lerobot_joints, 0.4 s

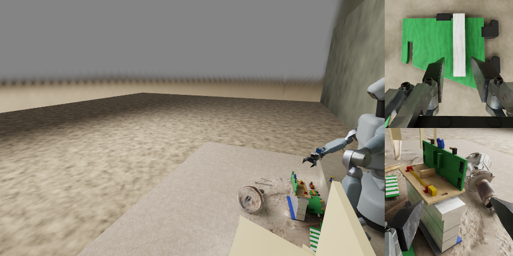R joints -68 37 2 72 37 38 -50, 382 -228 331, 45 86 -23, 89 -44 13, 79. L joints -2 -40 136 -60 43 -37 -15, 90 522 133, -48 -13 -87, -27 96 0, 30. Camera 602 1836 1219, 44 -86 -28, -89 -45 0
{"right_j1.pos": -68.1, "right_j2.pos": 37.0, "right_j3.pos": 2.2, "right_j4.pos": 72.2, "right_j5.pos": 36.9, "right_j6.pos": 38.4, "right_j7.pos": -49.8, "right_grip.pos": 78, "left_j1.pos": -2.0, "left_j2.pos": -40.3, "left_j3.pos": 135.7, "left_j4.pos": -60.1, "left_j5.pos": 42.9, "left_j6.pos": -36.8, "left_j7.pos": -14.8, "left_grip.pos": 30}

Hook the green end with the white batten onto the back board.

{"right_j1.pos": -68.1, "right_j2.pos": 37.0, "right_j3.pos": 2.2, "right_j4.pos": 72.2, "right_j5.pos": 36.9, "right_j6.pos": 38.4, "right_j7.pos": -49.8, "right_grip.pos": 79, "left_j1.pos": -0.5, "left_j2.pos": -41.6, "left_j3.pos": 137.2, "left_j4.pos": -59.1, "left_j5.pos": 41.3, "left_j6.pos": -35.5, "left_j7.pos": -15.9, "left_grip.pos": 30}
